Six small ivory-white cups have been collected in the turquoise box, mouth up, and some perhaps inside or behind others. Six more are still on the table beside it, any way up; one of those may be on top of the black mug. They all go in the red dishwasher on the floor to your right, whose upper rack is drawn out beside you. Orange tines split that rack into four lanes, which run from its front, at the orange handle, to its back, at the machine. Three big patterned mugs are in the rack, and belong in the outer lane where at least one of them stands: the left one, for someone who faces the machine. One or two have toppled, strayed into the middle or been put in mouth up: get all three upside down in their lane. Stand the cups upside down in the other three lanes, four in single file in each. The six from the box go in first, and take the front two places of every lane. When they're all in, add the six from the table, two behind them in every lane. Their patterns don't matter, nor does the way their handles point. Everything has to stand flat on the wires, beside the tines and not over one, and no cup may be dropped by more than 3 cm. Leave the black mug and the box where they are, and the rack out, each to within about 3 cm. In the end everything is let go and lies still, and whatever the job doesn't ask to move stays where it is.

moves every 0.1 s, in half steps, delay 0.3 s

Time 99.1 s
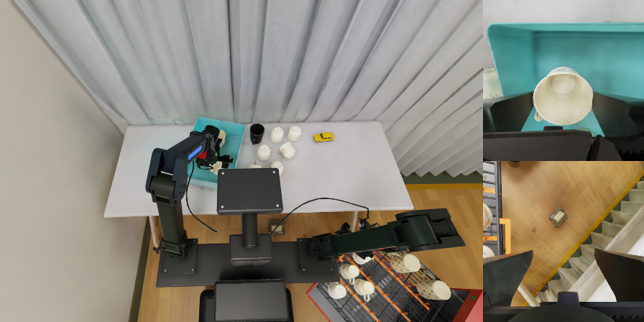C563 R606747286464592518434461564078 L475724359518598507404516522065

R467454543487508516500 L516476515521510473490
R466456545488508514500 L516472515523510473490
R466458545488508514500 L516470515523510473490
R466462545488508514500 L516466513525510474490
R464464547486506512500 L519460509525510474490
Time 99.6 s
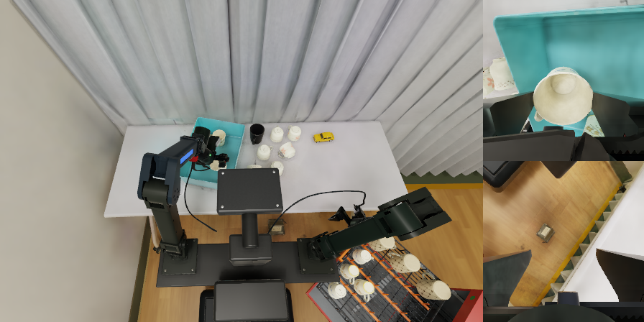C563 R596735297450586512443458571082 L476721361537591518409531529065

R462464548486506512500 L519458507525510474490
R461466550486506510500 L523456506525510474490
R461468550488508510500 L528456504525510474490
R464472547489506508500 L528458503524510476490
R464472547489506508500 L534462505523510473490
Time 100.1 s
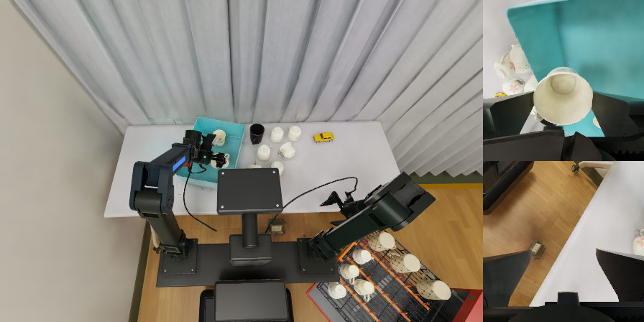C563 R585727308440580505451458576082 L479714362553580529417541538065

R461472550488506510500 L539464508521510473490
R464474549488506510500 L539464508521510473490
R464474549489506508500 L543468507521512473490
R463472551487506508500 L547472510519512471490
R461470552486506510500 L549476510519514471490
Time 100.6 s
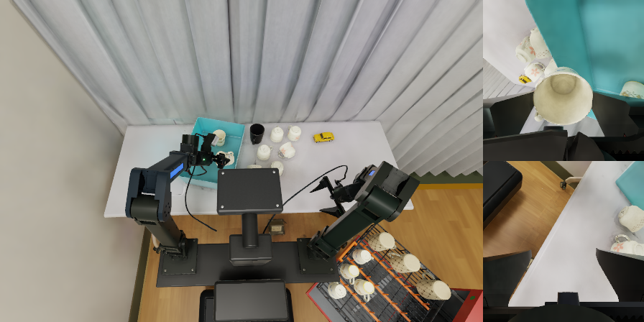C563 R573719321431572500458460582082 L486708362568563536428549549065

R461468552488506510500 L548478506517516470490
R461468554488506510500 L550480504517518470490
R463468555488506510500 L550480502517518470490
R465466553488506510500 L549480498518516475490
R465464553486508510500 L547478496518516475490
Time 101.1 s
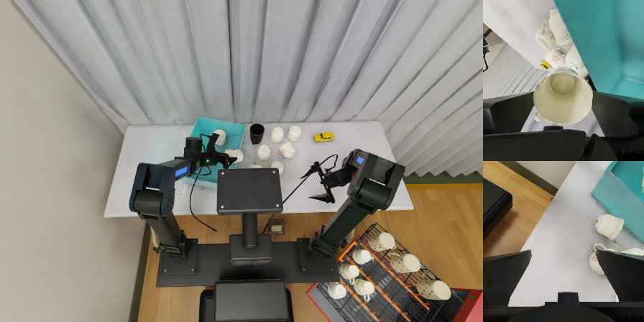C563 R564712332424565497465464586082 L494707363581547535442556559065

R463464553488506510500 L547480496518516477490
R461466552488506510500 L545480495516516478490
R461464552488506510500 L548478494516514478490
R461464552488506510500 L546476491515512480490
R460468548489506508500 L544474489517512481490
